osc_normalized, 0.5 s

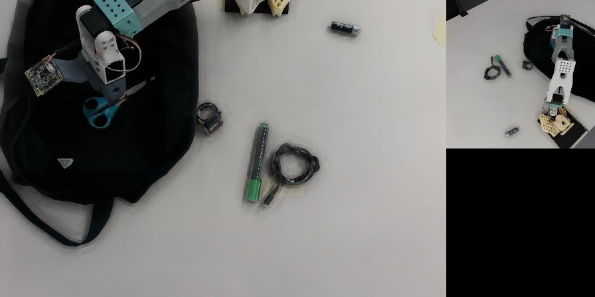R 200 -239 46, 22 -25 -94, 80 60 3, 42. Camera 380 -23 534, -20 -5 -98, -6 100 -4

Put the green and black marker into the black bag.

[0.171, 0.281, 0.251, -0.053, -0.064, 0.249, 0.38]
